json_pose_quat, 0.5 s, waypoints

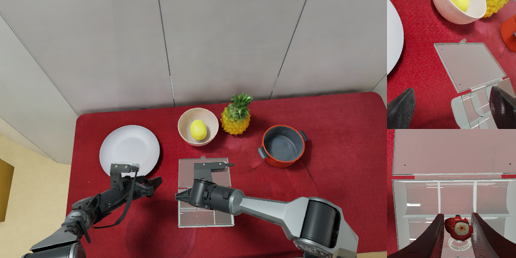R 235 20 108, 23 -3 -97, -5 -100 2, 24. L 294 185 130, 49 -64 -59, -31 -76 57, 71. Camera 7 54 1024, 45 -2 -89, -9 -100 -2
{"right": {"position": [0.235, 0.020, 0.108], "rotation": [0.014, 0.993, -0.024, 0.114], "gripper": 0.024}, "left": {"position": [0.294, 0.185, 0.130], "rotation": [0.339, 0.890, -0.059, 0.298], "gripper": 0.071}}

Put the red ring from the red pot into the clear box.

{"right": {"position": [0.253, 0.017, 0.061], "rotation": [0.014, 0.997, -0.035, 0.073], "gripper": 0.019}, "left": {"rotation": [0.337, 0.892, -0.056, 0.297], "gripper": 0.072}}
